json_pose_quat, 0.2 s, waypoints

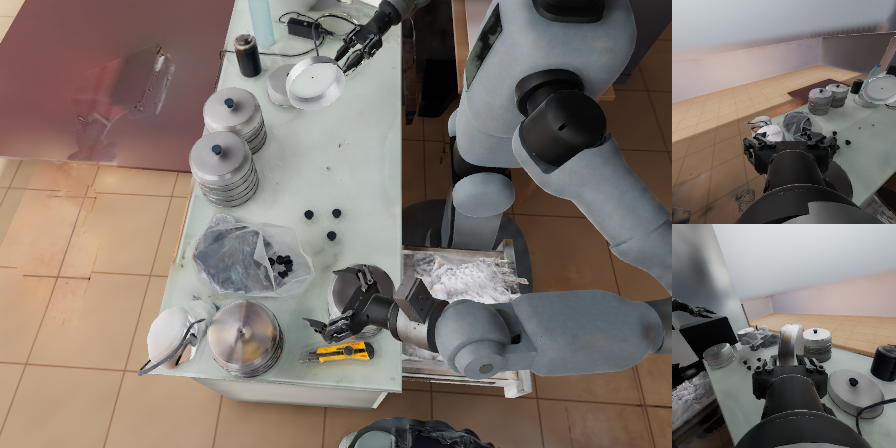R 366 -192 215, 64 69 -33, 68 -71 -17, 43. L 367 440 288, 77 -33 -54, -45 -89 -9, 102. Camera 315 693 1059, 3 -46 -89, -100 -7 0
{"right": {"position": [0.366, -0.192, 0.215], "rotation": [0.280, -0.773, -0.258, -0.508], "gripper": 0.043}, "left": {"position": [0.367, 0.440, 0.288], "rotation": [0.070, 0.849, -0.225, 0.472], "gripper": 0.102}}

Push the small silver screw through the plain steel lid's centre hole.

{"right": {"position": [0.365, -0.191, 0.215], "rotation": [0.280, -0.769, -0.261, -0.511], "gripper": 0.000}, "left": {"position": [0.450, 0.349, 0.261], "rotation": [0.079, 0.811, -0.302, 0.494]}}
